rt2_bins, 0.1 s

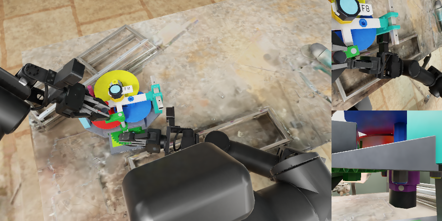R 374 54 139, 42 91 0, 1 0 -100, 14. L 405 86 281, -24 -66 -71, -94 34 0, 19. Camera 12 44 877, 48 -18 -86, -35 -94 0

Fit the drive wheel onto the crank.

0 128 128 131 128 128 128 255 128 128 128 128 128 128 255
